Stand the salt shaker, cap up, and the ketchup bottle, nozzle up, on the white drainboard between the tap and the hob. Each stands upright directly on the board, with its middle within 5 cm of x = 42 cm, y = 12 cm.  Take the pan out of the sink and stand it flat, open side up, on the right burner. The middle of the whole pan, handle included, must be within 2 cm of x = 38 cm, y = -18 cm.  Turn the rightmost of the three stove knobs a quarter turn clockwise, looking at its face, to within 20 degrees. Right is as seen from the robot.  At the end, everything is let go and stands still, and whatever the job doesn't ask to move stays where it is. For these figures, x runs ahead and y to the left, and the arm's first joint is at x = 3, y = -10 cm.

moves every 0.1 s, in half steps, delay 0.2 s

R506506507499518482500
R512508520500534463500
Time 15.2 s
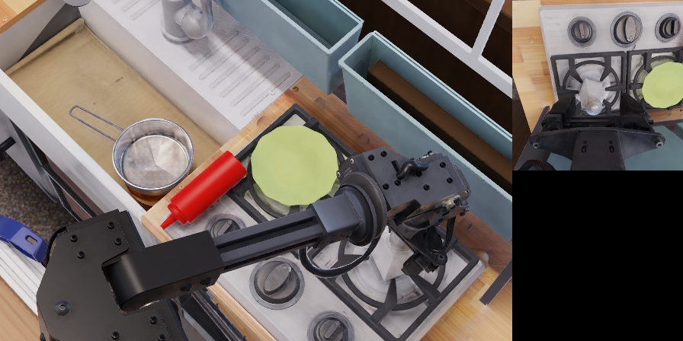C564 R532683320494599512434487574056

R515518523508544456500
R513522532516544454500
R503540524511526472500
R492556517504506493500
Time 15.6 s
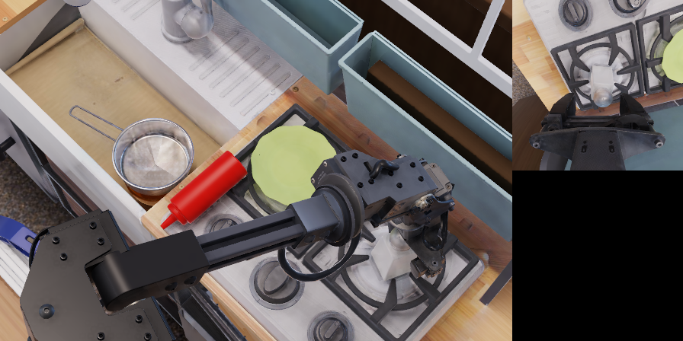C564 R537687321521597511458499591056

R493530510
R495506505500498500500
R498492509
R499492511503498495500
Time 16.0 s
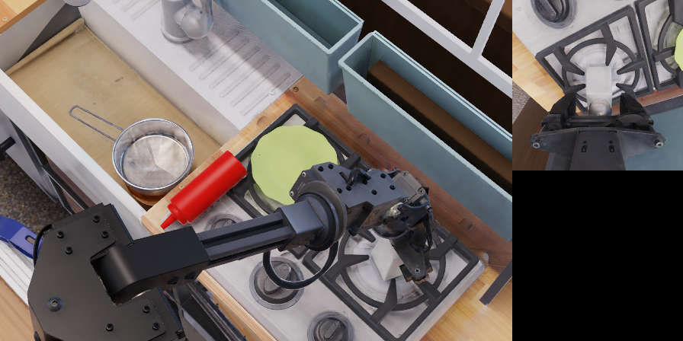C564 R538694323530595511467499594056

R498494509503496495500
R498494509
R496496509
R496494509
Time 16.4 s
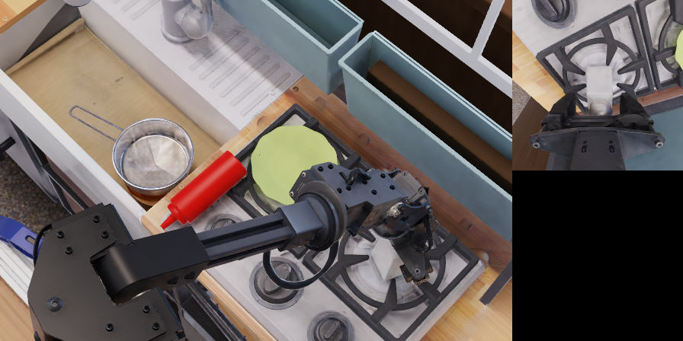C564 R538694322530595511467499594056

R498494509
R498492509
R496494509
R496494509
R496494509
R498494509
R498496509
R496494509
R496494509
R498494509
R496494509
R498494509
R496494509
R498494509
R498494509
R496496509
R496494509
R496494509
R498494509
R496494509503498497460
R496496509503498497460
R496494509501496498460
R498496509501496498472
R498494509501498498472
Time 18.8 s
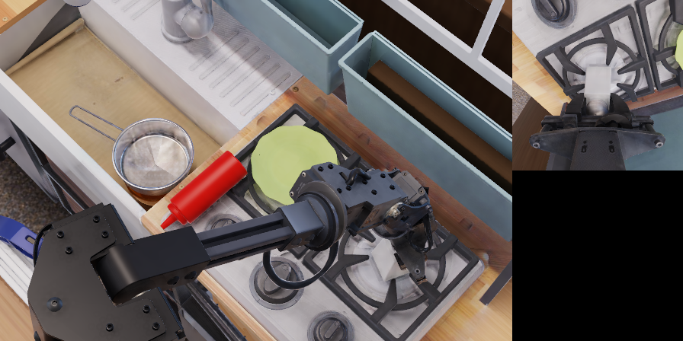C564 R538694322530595511467499594029

R498494509503498497472
R497454513505496496490
R497418518505494496490
R473416543505484495490
R451422570506472492490
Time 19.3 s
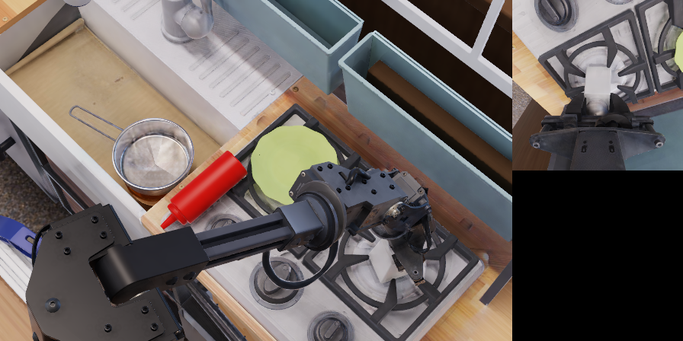C564 R537692322528596510467500595029

R427456593505460495490
R415482605505456496490
R410498607502454499490
R409506605501454502490
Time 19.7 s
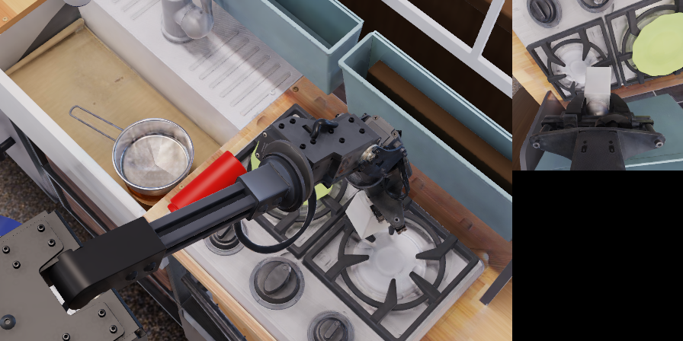C564 R528682333527595515453500589029

R409502605500454500490
R406504601500456500490
R406500601502454499490
R406500601502454499490
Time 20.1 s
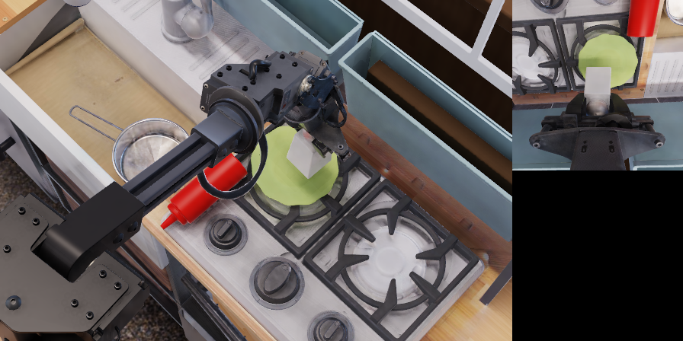C564 R513683351522595521432499573029

R403500600502456501490
R403500598502456501490
R406504595502456499490
R408514594502458499490
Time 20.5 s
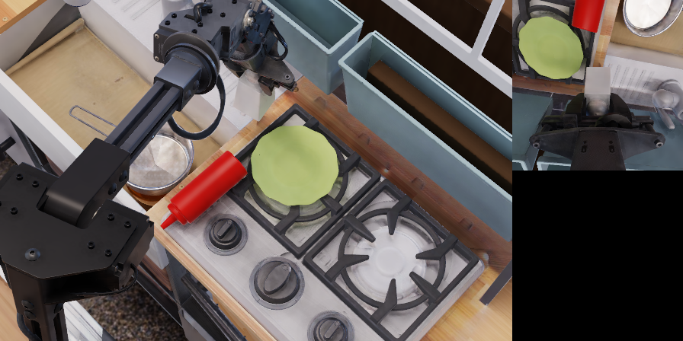C564 R498683369515595526415499553029

R432540575504470501490
R454562559508480500490
R474568532504490499490
R485562515
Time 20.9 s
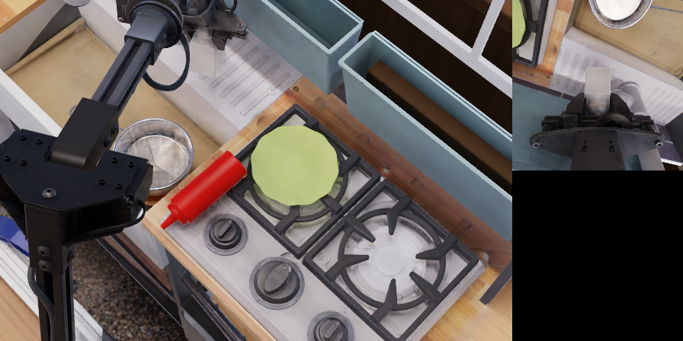C564 R486689384509595528406499533029

R485544504500496500490
R484530500
R490506503
R495490505504498499490
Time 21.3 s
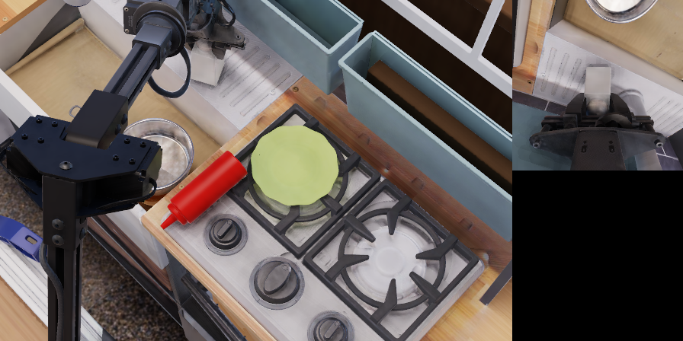C564 R485698387508595530405498532029

R495492504
R492496502
R490496503
R490496503
R491494505
R491496505
R490496503
R490496503
R491496505
R491496505
R490498503
R491494505
R490496503
R490496503
R491496505
R492496502
R490496503
R490498503
R493496504
R490496503
R490496503
R491496505
R488496503
R490496503
R491494505
R493494504502498499523
R493496504502498499523
R491496505502496499519
R491494505
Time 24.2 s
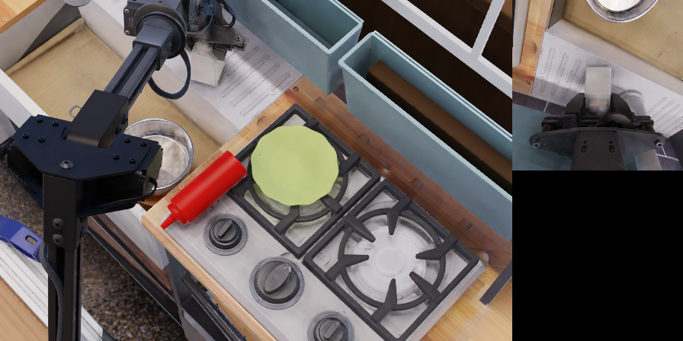C564 R485699387509595530405498532039

R491496505
R491496505
R491496505
R488464493504498501500
R486432481503498503500
R490432457530504517500
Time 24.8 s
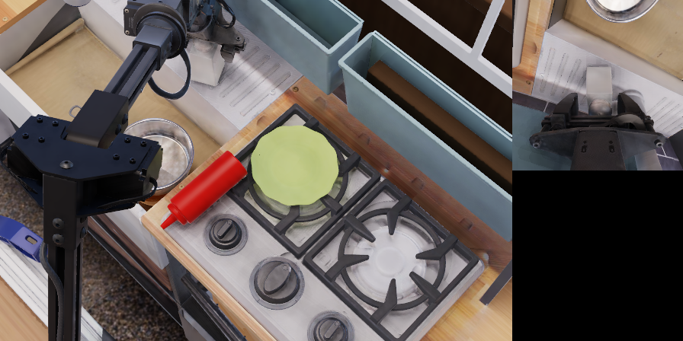C564 R485699387508595530405498532050

R494440443560512529500
R500466419563528516500
R506482411559542502500
R481494410543538484500
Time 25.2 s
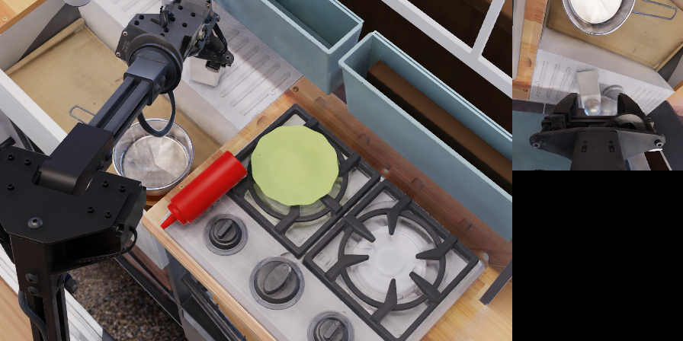C564 R482691378498586550408478534050

R472492429531530477500
R464492452516516477500
R472496439498524465500
R482500414488538451500
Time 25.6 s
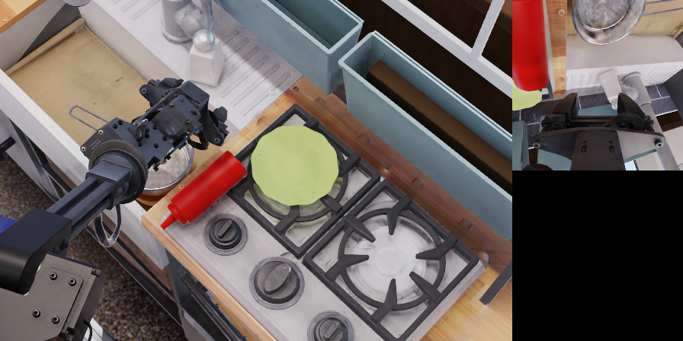C564 R482691363521568570418474550050

R476514401466538445500
R465520412451530451500
R467530441460522468500
R472542458471516479500
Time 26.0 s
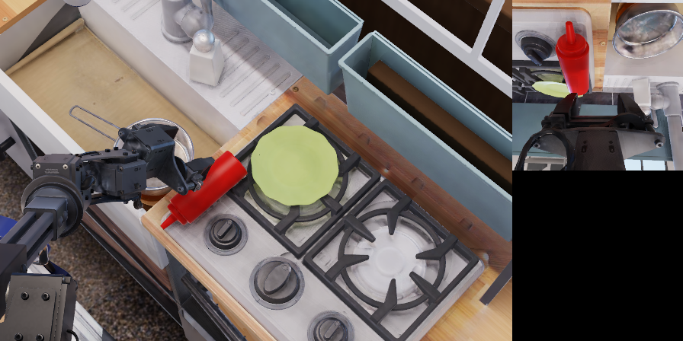C564 R481692347560564549432508573050

R482526482485506490500
R491506498
R494494502
R496496499
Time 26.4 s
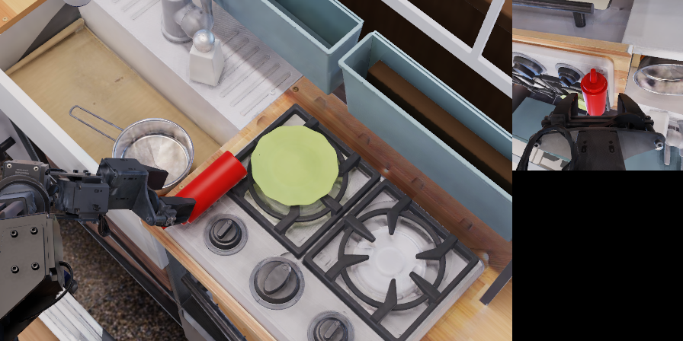C564 R478698339571563530442529576050

R498496499
R496496499
R496496499
R498496499
R496496499
R496496499
R496496499
R496496499
R496496499
R498496499
hold
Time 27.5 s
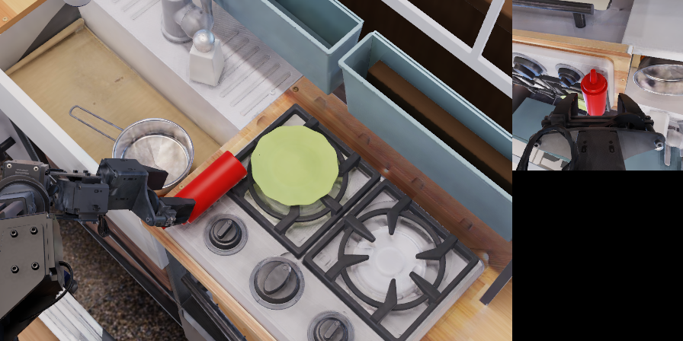C564 R478698339571563530442529576050

hold
hold
R516508506
R536520511
R543522513501502502500
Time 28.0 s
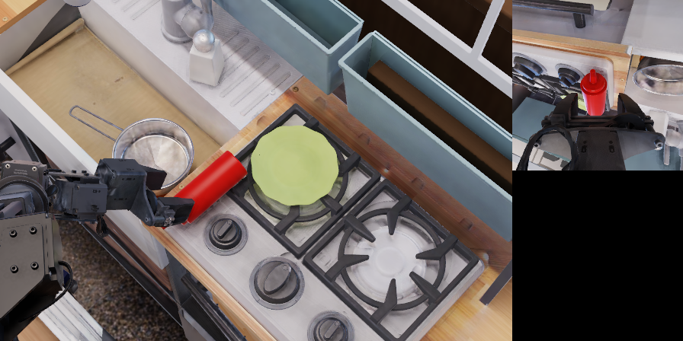C564 R478698339571563530442530576050

R549522511501506504500
R530512504
R514502498
hold
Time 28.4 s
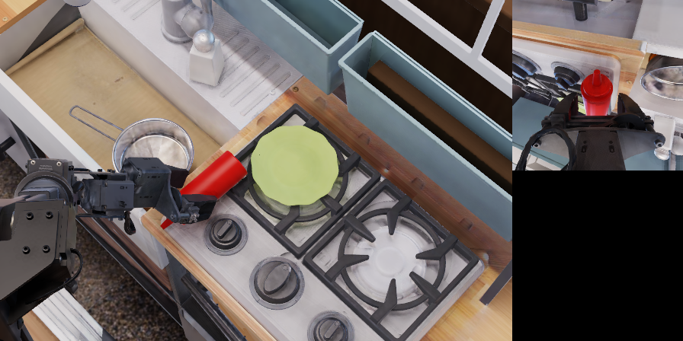C564 R484701341571563531441530574050

hold
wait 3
R502500499500500500460
R500500500499500498460
R501500502502500499463
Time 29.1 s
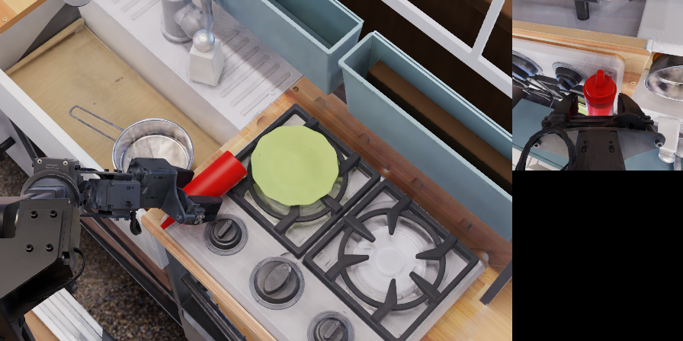C564 R485702341571563530441530575044

R500500500502500499467
R500500500500500500467
R500500500499500498468
R499464502
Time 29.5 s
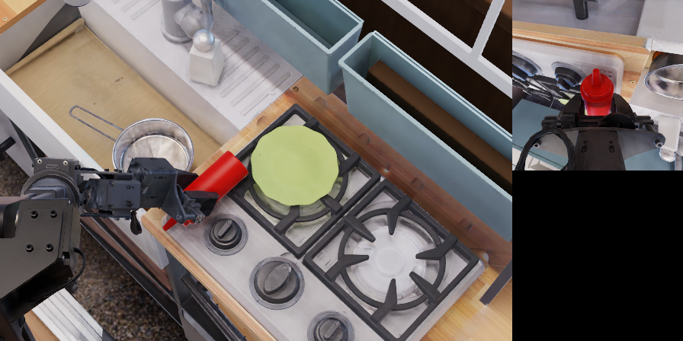C564 R485702341571563531441529576034

R499426504503502497490
R503420518534514517490
R509430531562524535490
R514452534568528541490
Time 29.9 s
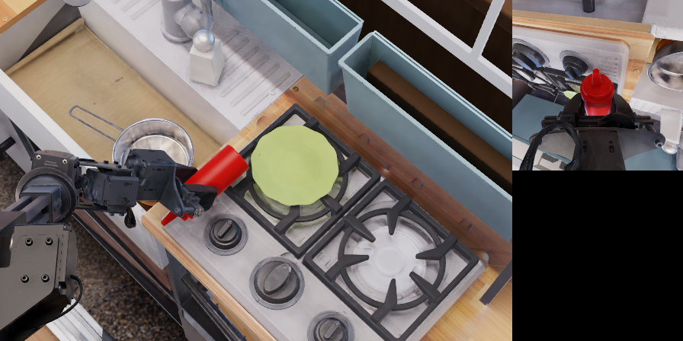C564 R485695341571564530442528577034

R517464532565528538490
R517478531559528541490
R517484531556528544490
R516490529551530548490
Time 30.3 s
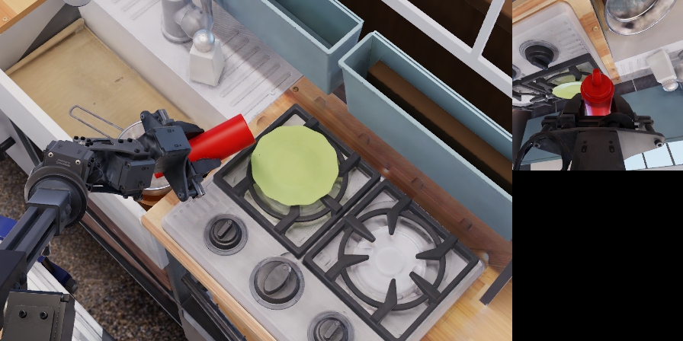C564 R486688348560566546459475588034

R518494528548530551490
R516500529542530555490
R516504529539532558490
R518502528535532559490
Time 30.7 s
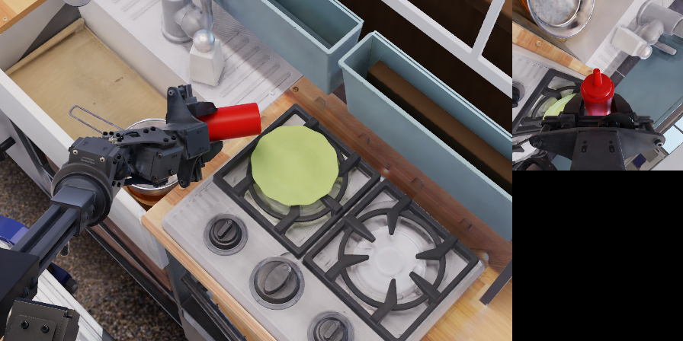C564 R488686354546566560495435575034

R517500531533530559490
R519498530532532564490
R519498530529532565490
R519498530523532568490
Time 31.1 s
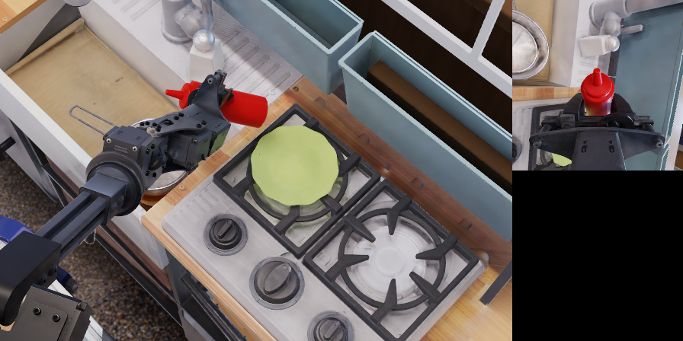C564 R490686360531566569542426552034

R517500531520530569490
R519502532513526567490
R518508534509528570490
R518522541507526571490
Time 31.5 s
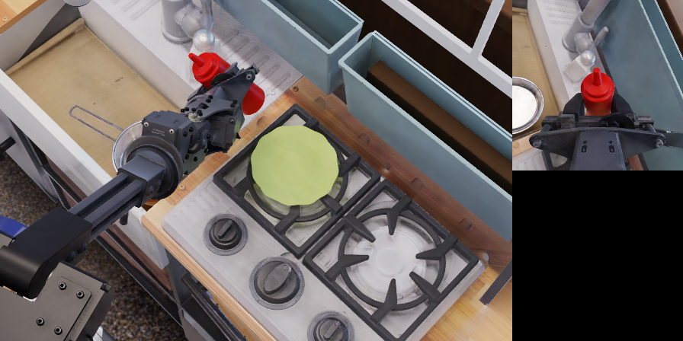C564 R492685367514565575584452526034

R517534545506526573490
R506554542500516546490
R494566537497502511490
R489546520
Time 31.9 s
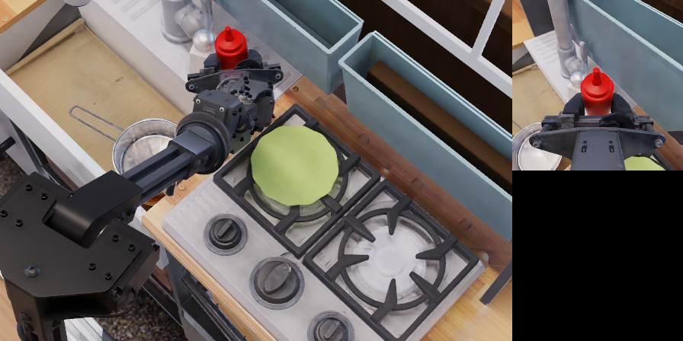C564 R494689375496563578600497508034

R493518504
R496502501
R497498503
R497498503
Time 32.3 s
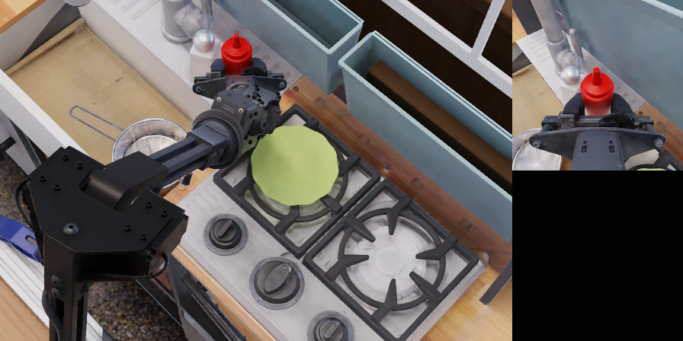C564 R494696378494564577600502506034

hold
R496500501
hold
R496498501
R496498501
R497500503
hold
R496500501
hold
R496498501
R497500503
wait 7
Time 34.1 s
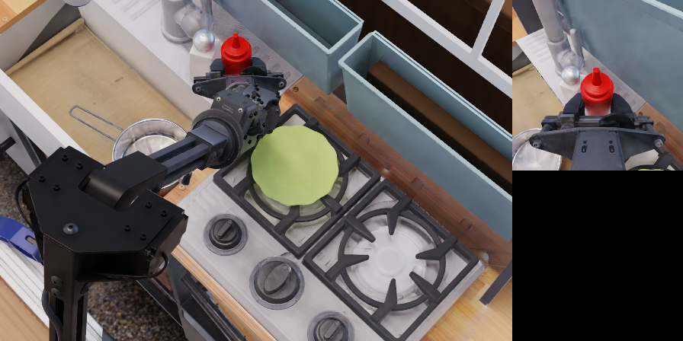C564 R494696378494564577600502507034

hold
R499504498
R500508500
R499512498
R499514498
R499516496
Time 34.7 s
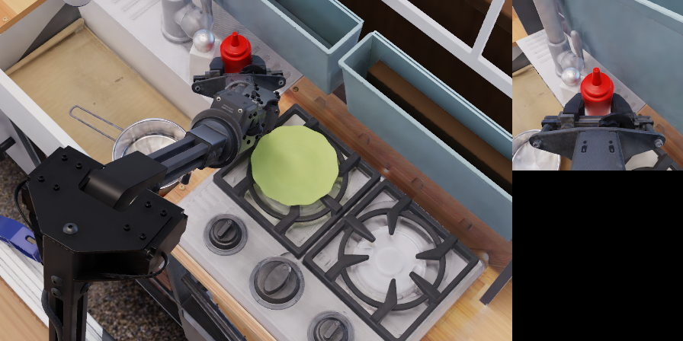C564 R494696378494563578600500507034

R499516496
R499516498
R499516498
R499516498
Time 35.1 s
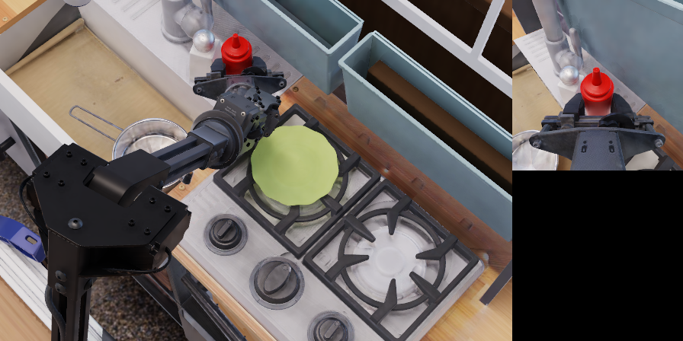C564 R494697378495562578600500507034

R498516499
R499518498
R497520497497500503490
R500500500500500500490
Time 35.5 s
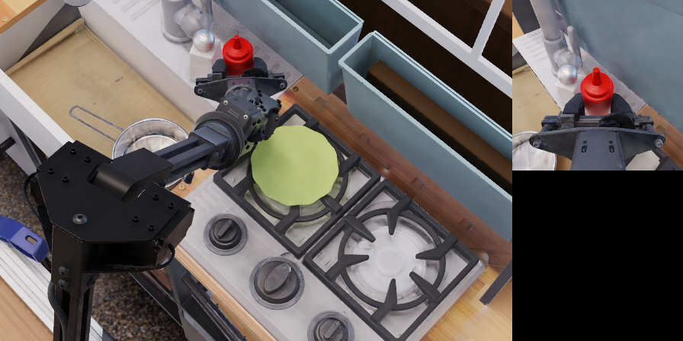C564 R495698379495561579600499506034

R500500500
R498506499
R499506498
R499506498499500502523
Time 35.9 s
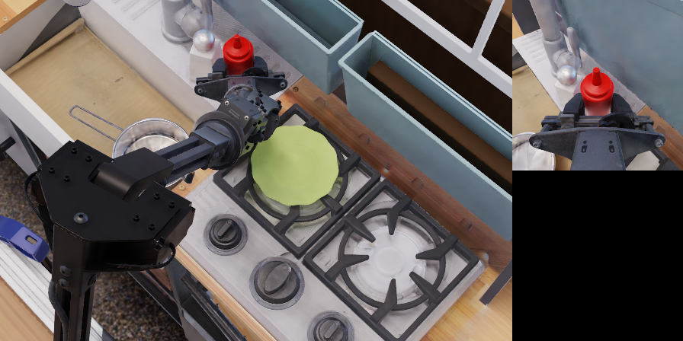C564 R495698379496561579600499506034

R499504498498500501523
R499506498498500501520
R498506499
R499506498
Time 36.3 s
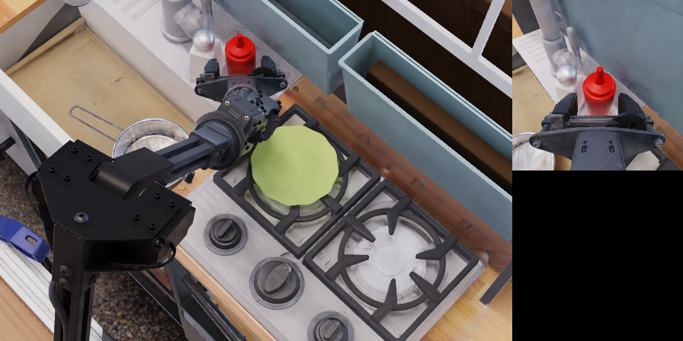C564 R495698379496561579600499506053

R499506498
R499504498
R502490477499500502500
R505476457
R502466441498496501500
R503452437499490498500
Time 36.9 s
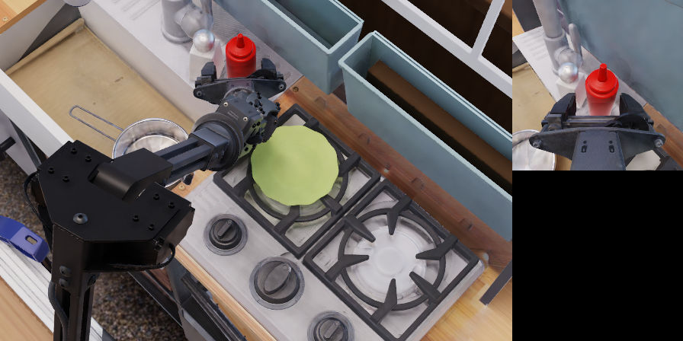C564 R494698377495562578600498508055

R489462453496466487500
R478472473495444474500
R458500491489432474500
R444522499481428478500
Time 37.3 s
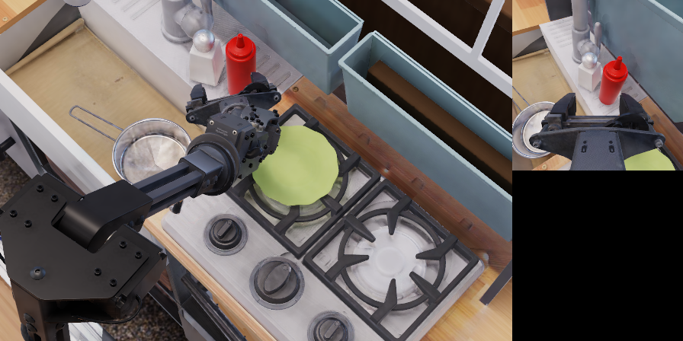C564 R490692367484566574596492528055

R447526504481430476500
R452526505479430477500
R460522507478432475500
R463522510480434472500
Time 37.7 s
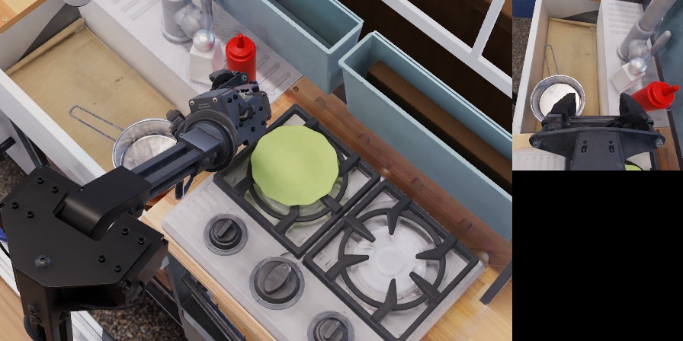C564 R482695366466578552568482571055

R463524508479436471500
R460524507476436467500
R461524509476436465500
R460524511475438463500
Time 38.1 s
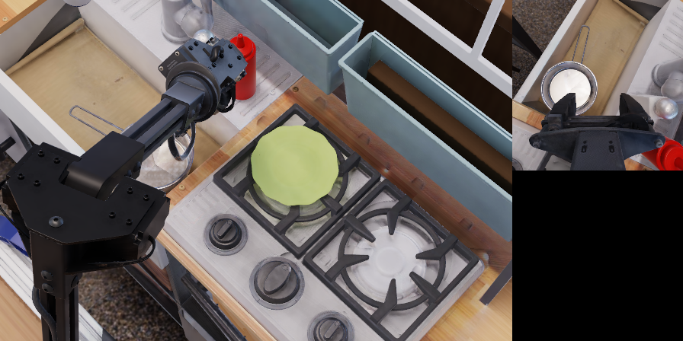C564 R476698367467591524523484596055

R459530509475440461500
R458534508474440460500
R457546510480454466500
R460558511488466472500
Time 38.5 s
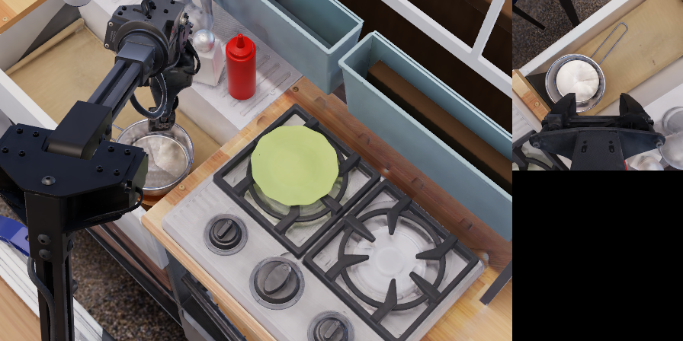C564 R470703369489599497477500597055

R476540503492482486500
R492516494495496497500
R505502496
R506500500
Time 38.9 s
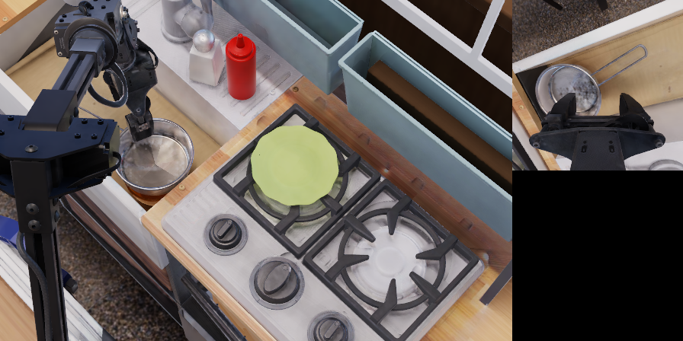C564 R463711370505599487458514589055

R506500500
R506500498
R506500498
R506500498
R504500499
R506500498
R506500498
R506500498
R504500499
R506502500
R506502498
R504500499
R506500498
R506500498
R506500500
R504500499
R504500499
R506500498
R506502500
R506500500
R506500498
R506500498
R504500501
R513524494498504499472
R521546488497504497472
R523554487497504497483
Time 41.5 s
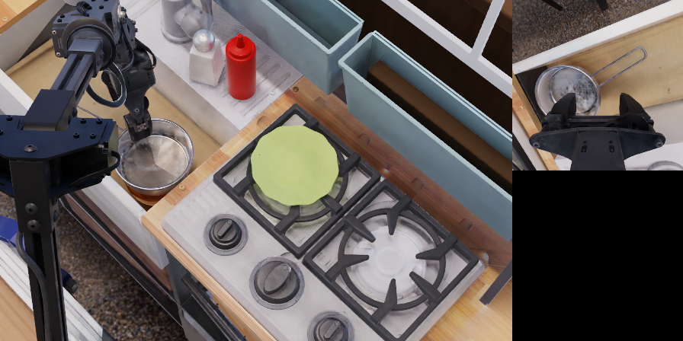C564 R462711370505599487457514589050

R528552488497506497500
R518530491498506499500
R507506496498504501500
R504498499
